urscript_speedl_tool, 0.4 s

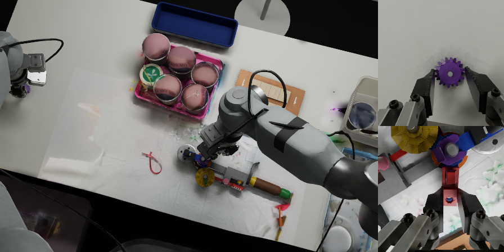R 75 1265 225, -11 99 -8, -62 -1 79, 18. L -485 1299 411, -20 98 3, 6 5 -100, 35. Camera 1317, 0 97 22, 100 0 0

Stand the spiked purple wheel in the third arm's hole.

speedl(in_tool([0.001, 0.000, -0.007, 0.00, -0.30, 0.01]), a=5) # right
rq_move(255) # right
speedl(in_tool([-0.004, -0.002, -0.024, 0.00, 0.00, 0.00]), a=5) # left
rq_move(255) # left
